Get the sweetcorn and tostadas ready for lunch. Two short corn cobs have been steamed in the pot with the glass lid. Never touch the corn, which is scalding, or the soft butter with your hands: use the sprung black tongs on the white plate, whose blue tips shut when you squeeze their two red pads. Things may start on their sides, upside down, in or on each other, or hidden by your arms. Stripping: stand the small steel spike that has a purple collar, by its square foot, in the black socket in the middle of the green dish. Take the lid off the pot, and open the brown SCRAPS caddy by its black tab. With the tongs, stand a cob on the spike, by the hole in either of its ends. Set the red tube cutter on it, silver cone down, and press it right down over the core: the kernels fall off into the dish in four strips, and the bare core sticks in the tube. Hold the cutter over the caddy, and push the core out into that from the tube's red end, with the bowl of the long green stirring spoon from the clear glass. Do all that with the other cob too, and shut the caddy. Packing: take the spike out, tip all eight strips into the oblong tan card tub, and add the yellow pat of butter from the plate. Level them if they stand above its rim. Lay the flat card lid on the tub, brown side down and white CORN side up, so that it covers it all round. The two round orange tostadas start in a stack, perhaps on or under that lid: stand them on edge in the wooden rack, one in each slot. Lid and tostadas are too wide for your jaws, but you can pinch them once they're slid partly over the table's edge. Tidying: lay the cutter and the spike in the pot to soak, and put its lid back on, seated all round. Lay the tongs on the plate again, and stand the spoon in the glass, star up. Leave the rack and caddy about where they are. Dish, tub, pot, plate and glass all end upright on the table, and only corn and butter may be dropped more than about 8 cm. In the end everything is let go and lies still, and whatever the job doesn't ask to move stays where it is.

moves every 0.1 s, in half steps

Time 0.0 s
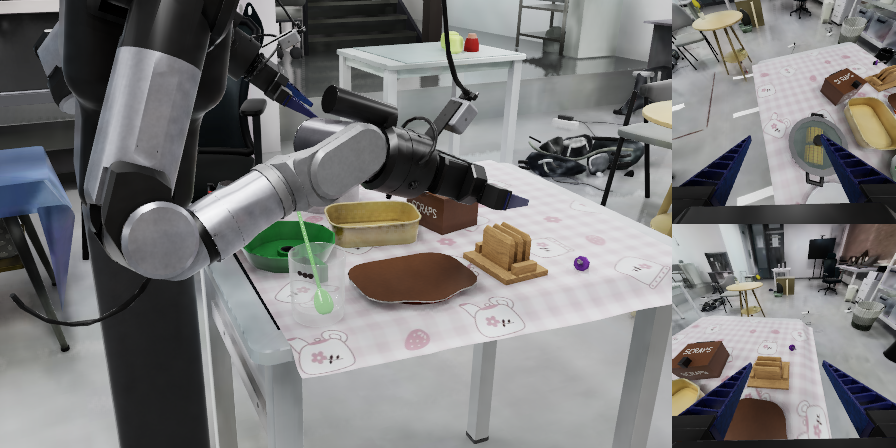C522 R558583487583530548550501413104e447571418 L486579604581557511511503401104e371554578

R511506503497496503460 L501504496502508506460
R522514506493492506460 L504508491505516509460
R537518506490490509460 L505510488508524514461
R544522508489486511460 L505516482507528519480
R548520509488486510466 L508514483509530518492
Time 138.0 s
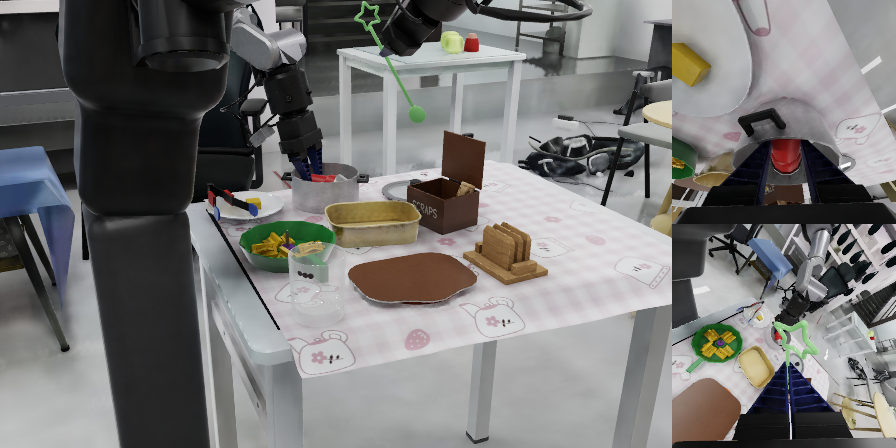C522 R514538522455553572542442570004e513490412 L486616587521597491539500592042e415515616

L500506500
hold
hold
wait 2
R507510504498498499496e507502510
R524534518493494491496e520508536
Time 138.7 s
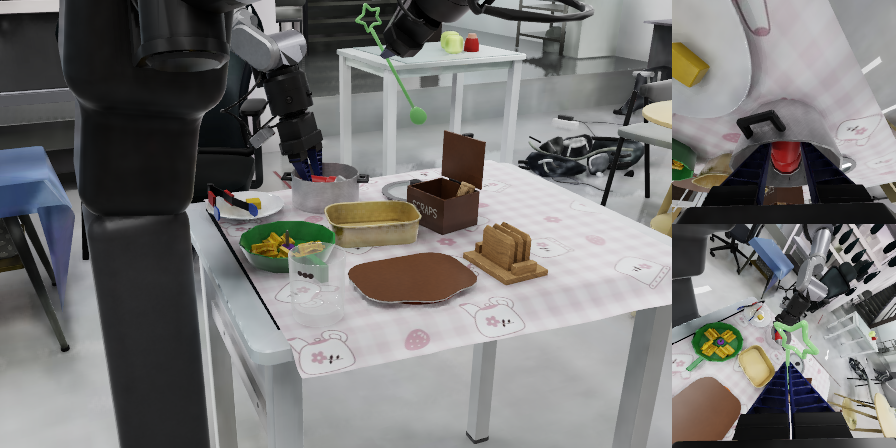C522 R515540523455555570540443571004e514491416 L486616587521597491539500592042e415515616

R545566535486490481496e535514567
R559592546480486474496e541518594
R566604550477482469496e536520613
R565608548474482468496e527520619
R559596541474484468496e514518610
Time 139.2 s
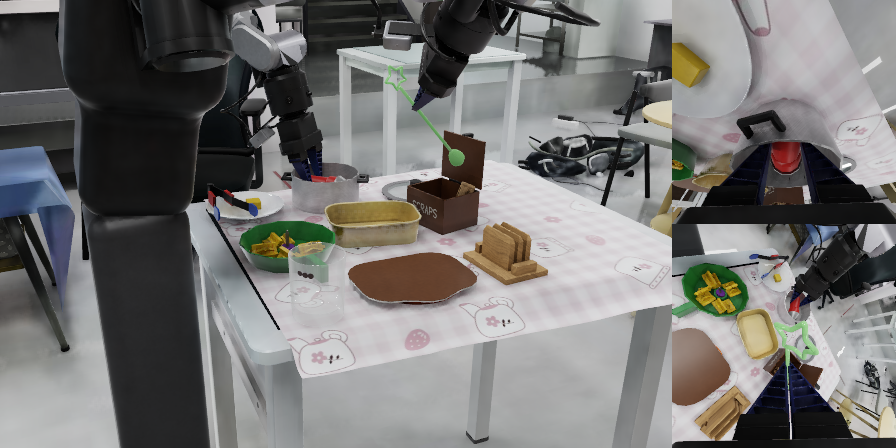C522 R530566535463578550514451586004e523495439 L486617587521597491539500592042e415515616

R548574530478488473496e504514588
R530540519487492483496e499506554
R514516506496498493496e500502521
R506504498
hold
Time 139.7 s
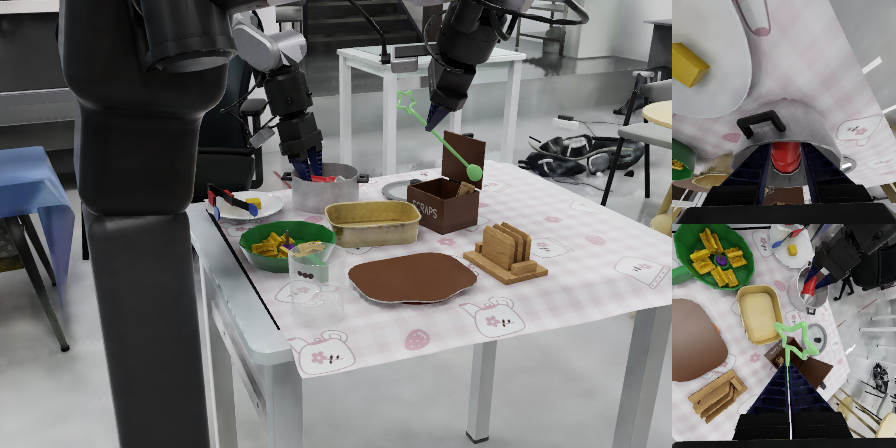C522 R535573538470586542505457590004e523497451 L486617587521597491539500592042e415515616

hold
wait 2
R500506500
R501510502
R498516501
R499520502
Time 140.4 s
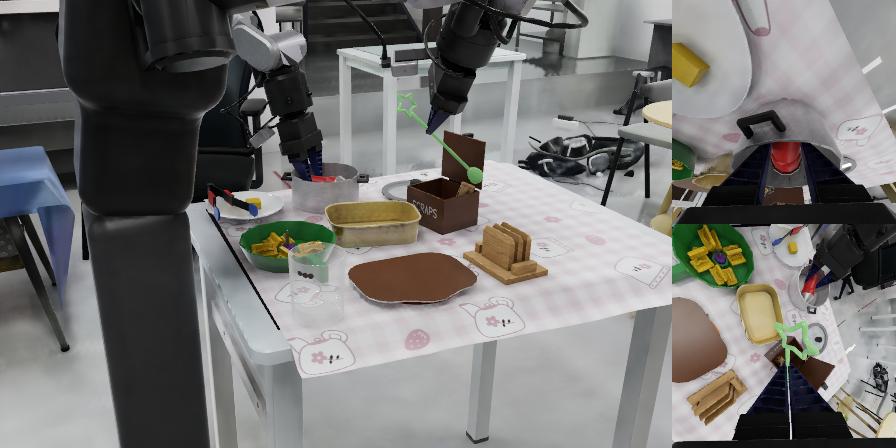C522 R536575539470586542505457590004e523498451 L486617587521597491539500592042e415515616

R497522503
R495520505
R493512510
R488504516
R485502519
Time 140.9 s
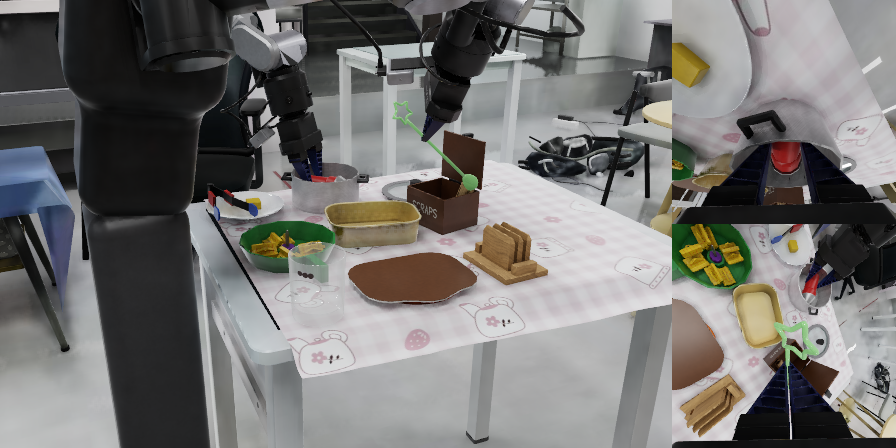C522 R534578541470586542506458590004e523499453 L486617587521597491539500592042e415515616

R483500521
R481504522
R481508522
R481510520
R481510520
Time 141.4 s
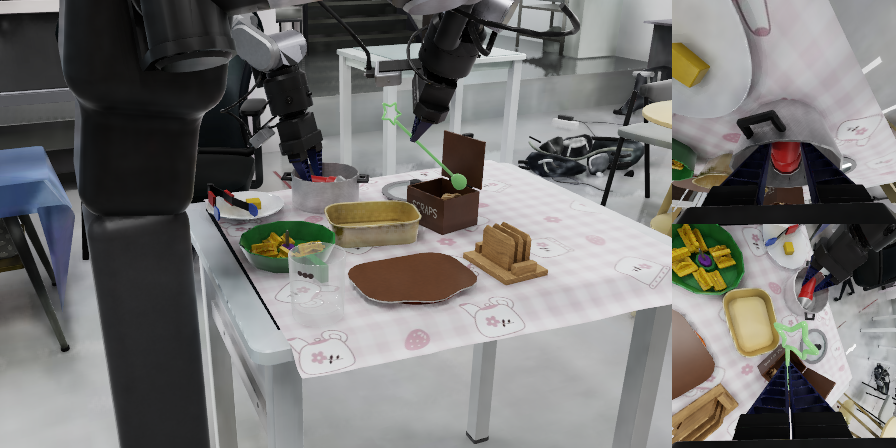C522 R529580546470585542506457590004e523500456 L486617587521597491539500592042e415515616

R481510520
R481510520
R489504511
R495500505
R493474491
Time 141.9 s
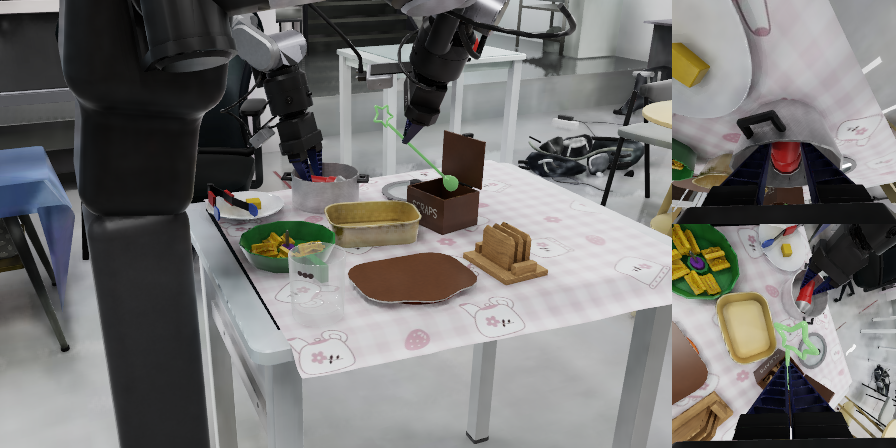C522 R527582549470585542505457590004e522500459 L486617587521597491539500592042e415515616

R488448480
R483416469
R475398463
R484434482
R493480498
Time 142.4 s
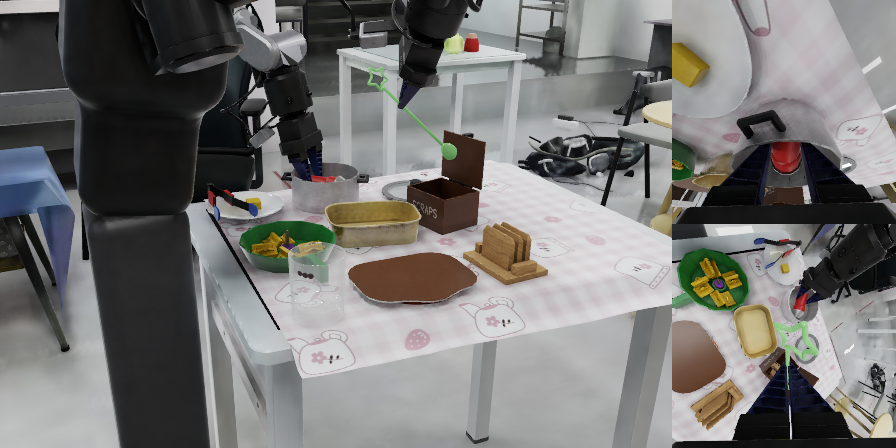C522 R524564542470586542505457590004e521489449 L486617587521597491539500592042e415515616

R494498500
R496498501
hold
hold
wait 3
L500500500500500500515
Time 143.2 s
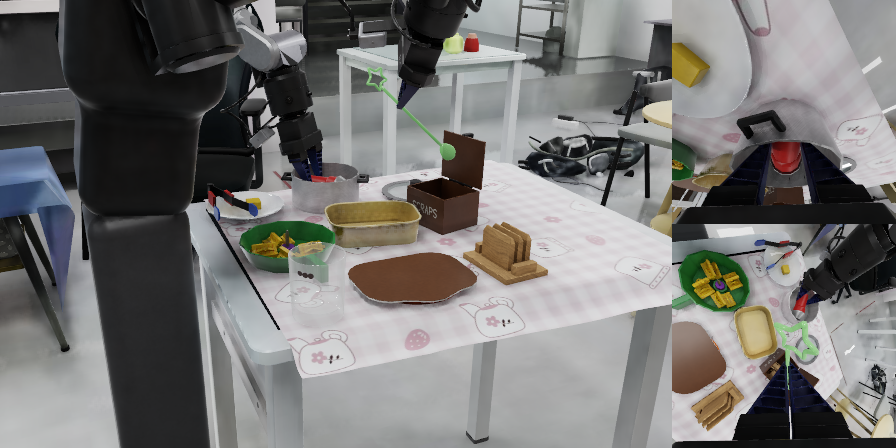C522 R523564542470586542505458590004e521489449 L486617587521597491539500592042e415515616

L500500500500500500515
L500500500500500500513
hold
hold
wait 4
L498482501
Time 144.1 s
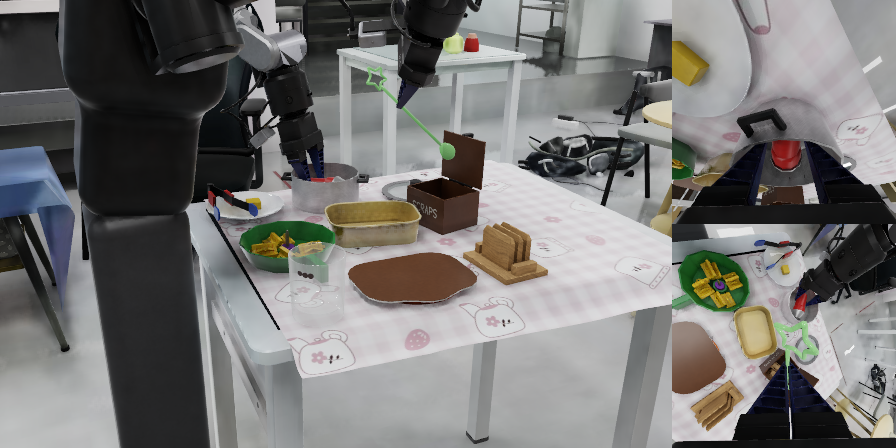C522 R523564542470586542505457590004e521489449 L485616587521597491539500592055e415514616

L498464501
L504440499
L508426498
L510420497
L508422498
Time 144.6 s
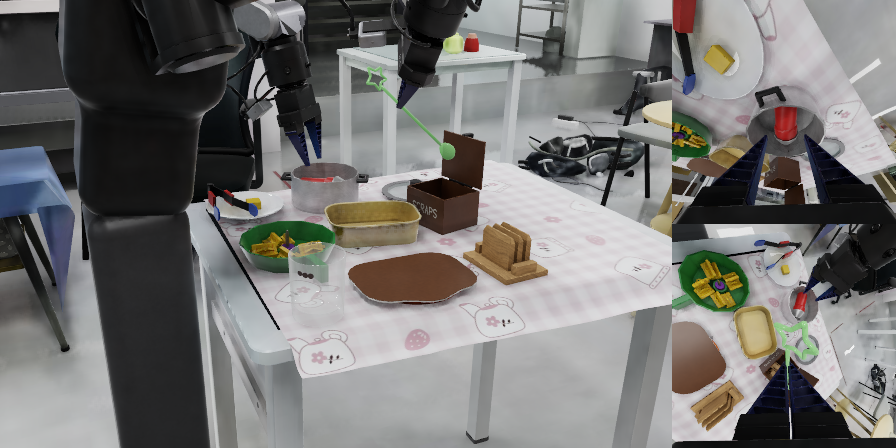C522 R523564542470586542505457590004e521489449 L485600588520598491538500592056e412505617

L508454498
L508484498
L503496497
L503496497
L503496497
L503496497
L503496497
L504496499
L504496499
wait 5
L504504486498504501500e508508500
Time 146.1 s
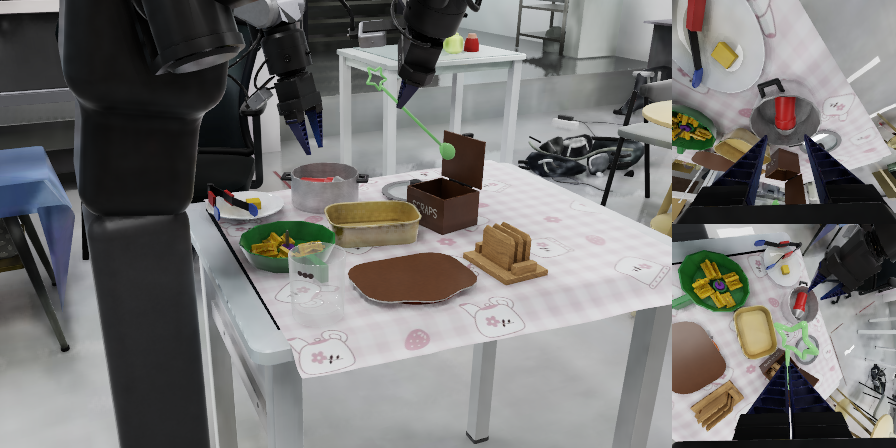C522 R523564542470586542505457590004e521489449 L486596587521597491539500592056e413503616

L511512449494518502500e527522501
L516522402492538500500e550538500
L516526365491556498500e574548496
L506524336491570498500e594550486
L494520323493580498500e611546473
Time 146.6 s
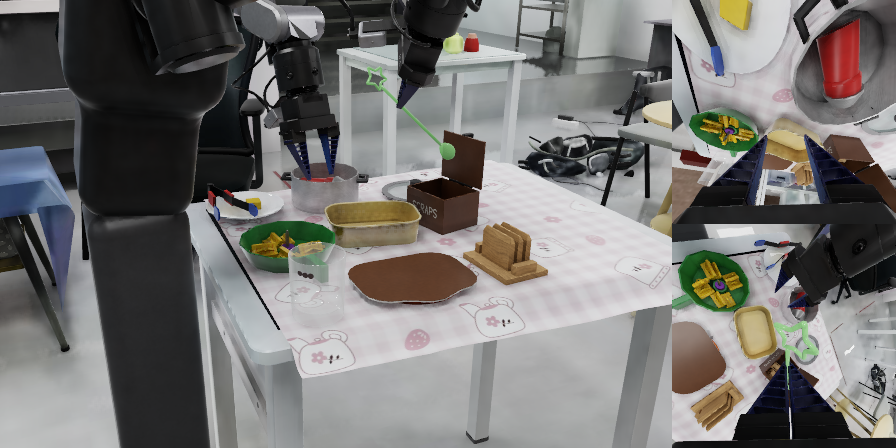C522 R523564542470586542505457590004e521489449 L489602555514596475577505564056e429513614

L476516326497586497500e617538459
L460514343501588496500e616526447
L449514371505582495500e606516441
L448512404507572494500e588506442
L455510436505556496500e565500451
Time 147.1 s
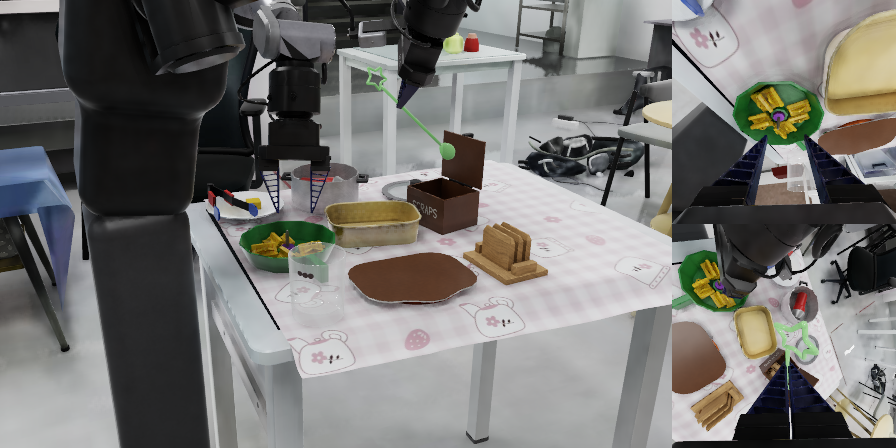C522 R523564542470586542505457590004e521489449 L478605520498596472600501496056e455519602

L472508466506532498500e537498469
L489506491504512499500e515500487
hold
hold
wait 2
R495500491498496501496e499498498
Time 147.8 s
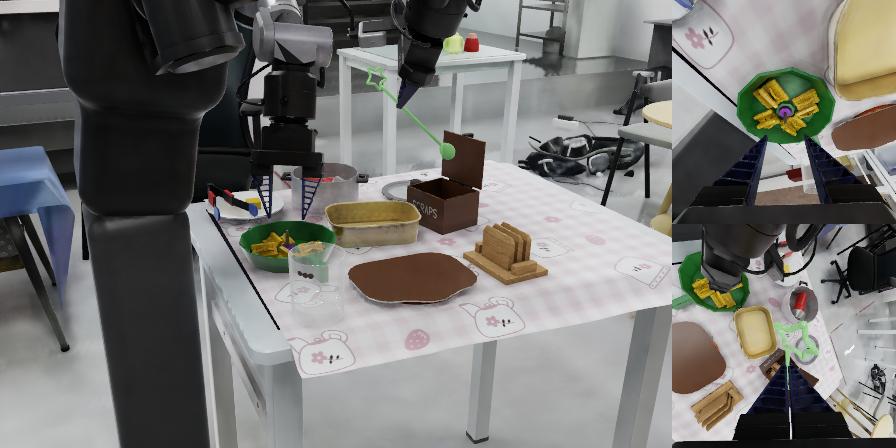C522 R523564542469586542505458590004e521489449 L475606517497597475599500487056e459519598

R483502469496488499496e498494486
R468502438491480496496e497488468
R451504408486470496496e495484452
R439500386486462496496e491480440
R431500364484456496496e486478429
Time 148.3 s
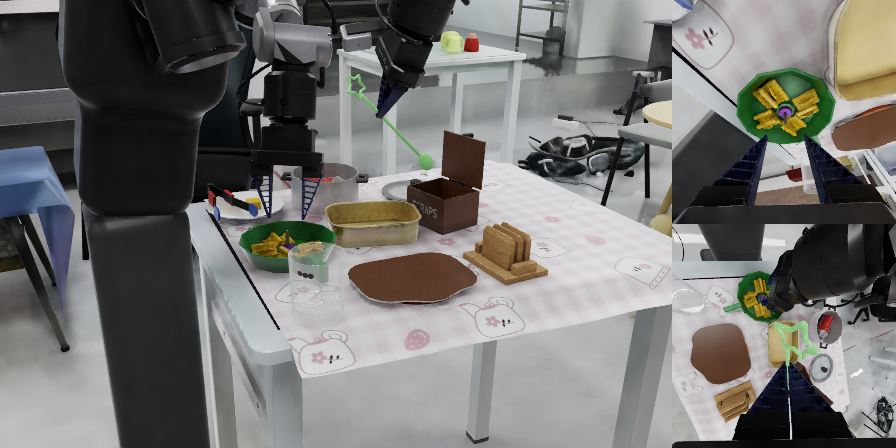C522 R511564520463590524479467592004e520485438 L475606517497597475599500487056e459519598

R423500345482450495496e480478422
R420500333480448495496e473480420
R421498331481448497496e469482419
R424498332481448497496e464486423
R429498337481450497496e461490428
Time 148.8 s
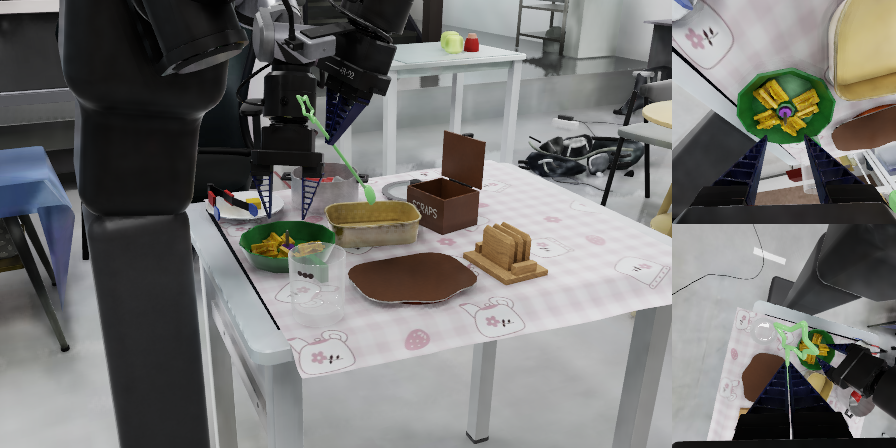C522 R491563477463592490437483576004e512480418 L475606517497597475599500487056e459519598

R437498351481452499496e461492434
R447498371484458500496e463496444
R455500392487466499496e466498451
R467500420490476501496e473500464
R481500453494486500496e484502480
